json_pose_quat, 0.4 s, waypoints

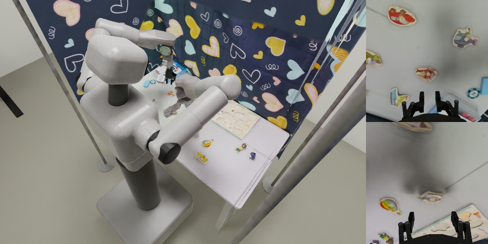R 380 -59 74, 21 -17 -96, 63 78 0, 69. L 465 251 107, 1 1 -100, -51 86 0, 21. Camera -247 -557 1118, 43 42 -80, 70 -72 0
{"right": {"position": [0.380, -0.059, 0.074], "rotation": [0.131, 0.332, 0.933, -0.046], "gripper": 0.069}, "left": {"position": [0.465, 0.251, 0.107], "rotation": [0.003, -0.264, 0.964, 0.003], "gripper": 0.021}}

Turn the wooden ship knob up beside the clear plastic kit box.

{"right": {"position": [0.383, -0.064, 0.016], "rotation": [0.130, 0.352, 0.926, -0.049], "gripper": 0.070}, "left": {"position": [0.465, 0.250, 0.107], "rotation": [0.004, -0.264, 0.965, 0.002], "gripper": 0.022}}
